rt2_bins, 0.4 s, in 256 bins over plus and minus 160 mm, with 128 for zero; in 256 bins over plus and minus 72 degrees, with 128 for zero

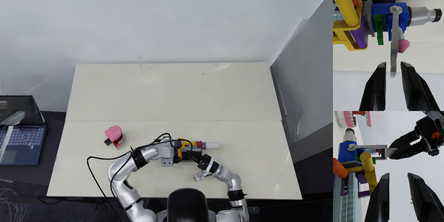R 277 -32 176, 50 86 14, -7 -12 99, 22. L 331 57 188, 51 -2 -86, 1 100 -2, 17. Camera -9 57 1138, 45 0 -89, -2 -100 -1

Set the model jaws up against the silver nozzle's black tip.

0 128 128 128 128 128 128 189 133 130 149 127 127 129 64
